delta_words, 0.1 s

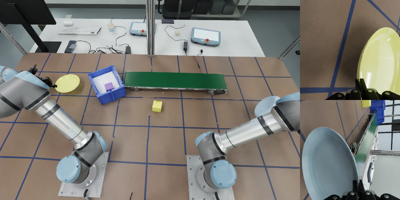R 811 844 498, -79 39 48, -33 -92 20, 5. L -729 951 704, 61 76 20, 73 -65 24, 5. Camera 1028, -1 85 52, 100 1 0

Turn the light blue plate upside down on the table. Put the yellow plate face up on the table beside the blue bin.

R left 2 down 7 away 3 tipaway 2 tipleft 3 close 5 L right 1 down 11 tipaway 0 close 5
